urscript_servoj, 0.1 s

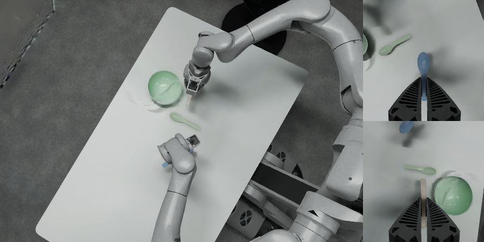R joints 35 -47 -102 -103 15 -36 61, 506 -124 112, 2 15 -99, 96 27 6, 13. L joints -24 55 96 -127 8 48 -75, 405 150 96, 0 0 -100, -91 41 0, 13. Camera 328 227 1366, 11 -17 -98, -84 -54 0
servoj([0.6124, -0.8216, -1.7842, -1.7993, 0.2572, -0.6338, 1.0725]) # right
rq_move(228) # right
servoj([-0.4148, 0.9644, 1.6683, -2.2112, 0.1399, 0.8463, -1.3173]) # left
rq_move(228) # left

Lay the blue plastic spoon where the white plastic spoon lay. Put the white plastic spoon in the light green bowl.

servoj([0.6146, -0.8236, -1.7828, -1.8022, 0.2562, -0.6347, 1.0696]) # right
rq_move(255) # right
servoj([-0.4486, 0.9539, 1.7011, -2.2116, 0.1093, 0.8590, -1.2985]) # left
rq_move(242) # left
